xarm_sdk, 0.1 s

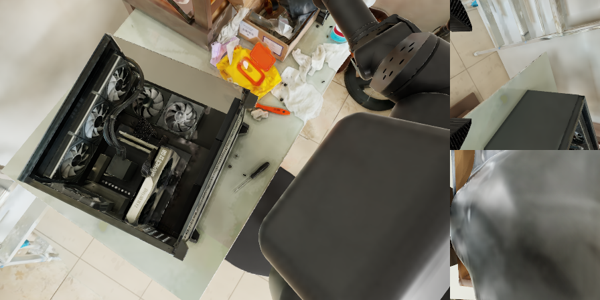R 225 -699 45, -5 -10 -99, -4 -99 11, 22. L 268 546 265, 71 -41 -58, -50 -87 0, 105. Camera 168 48 897, 11 -17 -98, -84 -54 0
right.set_servo_cartesian([225.1, -698.5, 44.7, 173.9, 2.8, -2.8])
right.set_gripper_position(175)
left.set_servo_cartesian([267.9, 545.8, 265.1, 179.8, -54.5, -29.7])
left.set_gripper_position(850)

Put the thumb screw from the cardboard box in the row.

right.set_servo_cartesian([225.4, -697.7, 26.2, 174.3, 2.8, -2.8])
right.set_gripper_position(180)
